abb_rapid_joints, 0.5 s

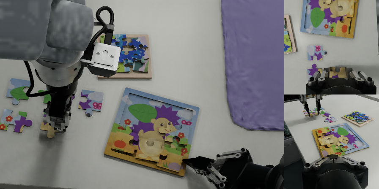R joints -35 34 -41 121 48 -22 12, 376 -2 13, 50 65 -57, 80 -60 0, 0. L joints -60 -61 126 -101 -52 21 34, 454 217 27, 3 -1 -100, -98 18 -3, 39. Camera 6 195 851, 52 -13 -85, -7 -99 11
T_ROB_R: MoveAbsJ [-35.5,33.5,-40.8,120.9,47.7,-21.6,11.6], vmax, fine, tool0;
T_ROB_R: g_MoveTo 0.0;
T_ROB_L: MoveAbsJ [-60.2,-61.1,126.4,-100.8,-51.8,20.9,34.5], vmax, fine, tool0;
T_ROB_L: g_MoveTo 39.5;

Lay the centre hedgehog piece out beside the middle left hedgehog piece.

T_ROB_R: MoveAbsJ [-35.4,33.5,-40.9,120.9,47.9,-22.0,11.6], vmax, fine, tool0;
T_ROB_L: MoveAbsJ [-59.7,-61.2,128.5,-100.2,-52.1,19.2,33.1], vmax, fine, tool0;
T_ROB_L: g_MoveTo 32.3;
